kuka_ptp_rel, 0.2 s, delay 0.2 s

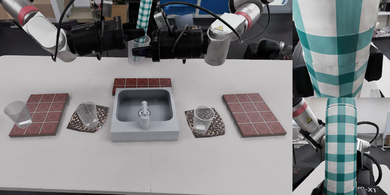R joints -49 -57 63 -96 4 -54 -38, 260 3 344, -16 98 14, 99 17 -2, 32. L joints -29 43 -34 -100 -51 -54 10, 260 -4 291, -9 -99 -9, -99 10 -3, 66. Camera 811 32 600, -72 -1 -69, -2 100 0

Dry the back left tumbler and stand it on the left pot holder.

R: PTP_REL {A1 8.39, A2 0.30, A3 -4.71, A4 -6.55, A5 -1.86, A6 8.31, A7 -7.47}
R: GRIP(0.0)
L: PTP_REL {A1 5.63, A2 0.37, A3 -0.03, A4 -6.23, A5 -2.69, A6 9.84, A7 -1.77}
L: GRIP(24.6)
